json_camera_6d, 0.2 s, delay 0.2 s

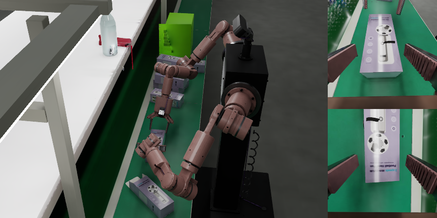R -31 119 1952, -20 95 23, -98 -21 3, 80. L -53 188 1859, 12 2 99, 99 8 -13, 80. Camera 1291, 0 -83 -56
{"right": {"position": [-0.031, 0.119, 1.952], "rotation": [-0.080, 0.220, -0.972, -0.977, -0.208, 0.033], "gripper": 0.080}, "left": {"position": [-0.053, 0.188, 1.859], "rotation": [0.085, -0.996, 0.006, 0.988, 0.084, -0.126], "gripper": 0.080}}

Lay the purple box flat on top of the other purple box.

{"right": {"position": [-0.032, 0.123, 1.948], "rotation": [-0.072, 0.217, -0.974, -0.977, -0.212, 0.025], "gripper": 0.081}, "left": {"position": [-0.054, 0.186, 1.854], "rotation": [0.085, -0.996, 0.007, 0.989, 0.083, -0.125], "gripper": 0.081}}
